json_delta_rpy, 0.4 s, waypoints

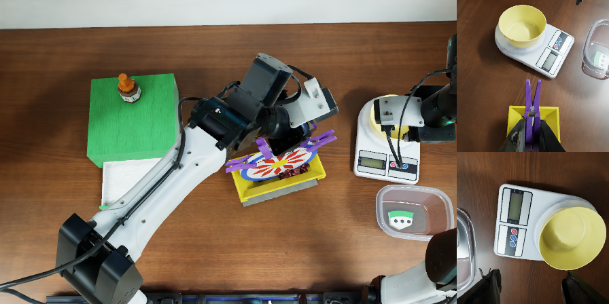R 335 -310 217, 15 5 -99, 99 -2 15, 40. L 322 -103 256, 20 -72 -66, -96 -29 2, 12. Camera 28 40 906, 35 1 -94, -1 -100 -1

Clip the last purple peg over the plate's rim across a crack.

{"right": {"position": {"x": 0.0, "y": 0.1, "z": 0.1}, "rotation": {"roll": 0.0, "pitch": 0.1, "yaw": 0.0}}, "left": {"position": {"x": 1.8, "y": -0.8, "z": -5.8}, "rotation": {"roll": 0.2, "pitch": 0.2, "yaw": -0.2}, "grip": 0.08}}
